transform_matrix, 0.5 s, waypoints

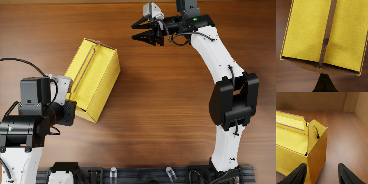R 457 26 243, 0 96 -26, 100 0 0, 38. L 213 240 224, 44 -7 -90, -19 -98 -1, 0. Camera 28 21 917, 31 0 -95, -1 -100 0
right matrix: -0.003 1.000 0.003 0.457 0.263 -0.002 0.965 0.026 0.965 0.004 -0.263 0.243; gripper: 0.038
left matrix: 0.878 -0.189 0.439 0.213 -0.176 -0.982 -0.072 0.240 0.445 -0.014 -0.896 0.224; gripper: 0.000

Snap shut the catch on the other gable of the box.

right matrix: -0.006 1.000 -0.003 0.457 0.260 0.005 0.966 0.026 0.966 0.005 -0.260 0.243
left matrix: 0.861 -0.174 0.479 0.235 -0.166 -0.984 -0.059 0.234 0.482 -0.029 -0.876 0.228
